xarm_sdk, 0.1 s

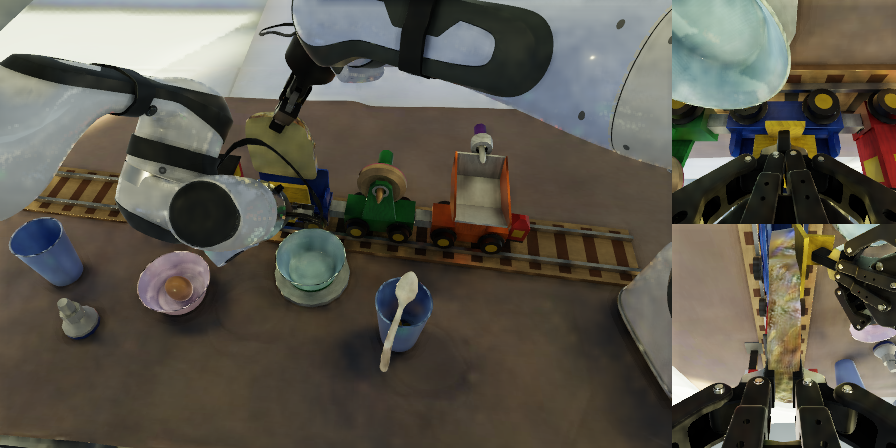R 585 158 241, 4 49 -87, -100 9 1, 13. L 535 155 91, 67 -6 -74, 9 100 0, 1. Camera 9 2 705, 63 8 -77, 9 -100 -3
right.set_servo_cartesian([584.5, 157.7, 241.2, 179.4, 29.6, -95.4])
right.set_gripper_position(122)
left.set_servo_cartesian([535.5, 154.7, 91.1, -179.9, 42.5, 175.1])
left.set_gripper_position(6)

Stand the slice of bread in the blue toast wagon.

right.set_servo_cartesian([585.8, 156.7, 230.1, 179.5, 29.4, -95.4])
right.set_gripper_position(126)
left.set_servo_cartesian([534.5, 155.9, 86.2, -180.0, 42.0, 175.1])
left.set_gripper_position(0)
